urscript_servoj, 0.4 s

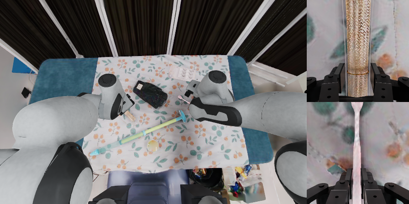R joints -20 28 21 -127 -21 152 -83, 543 -233 22, 0 0 -100, 81 -58 0, 10. L joints -1 25 -4 -130 4 155 83, 533 194 23, 0 0 -100, -69 73 0, 32. Camera 242 34 859, 36 -2 -93, -2 -100 2
servoj([-0.3565, 0.4861, 0.3594, -2.2226, -0.3651, 2.6584, -1.4486]) # right
rq_move(225) # right
servoj([-0.0199, 0.4431, -0.0763, -2.2618, 0.0704, 2.7011, 1.4458]) # left
rq_move(160) # left

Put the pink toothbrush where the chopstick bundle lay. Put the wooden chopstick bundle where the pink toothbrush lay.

servoj([-0.3607, 0.4744, 0.3654, -2.2220, -0.3551, 2.6414, -1.4557]) # right
rq_move(255) # right
servoj([-0.0199, 0.4217, -0.0775, -2.2660, 0.0643, 2.6841, 1.4511]) # left
rq_move(255) # left
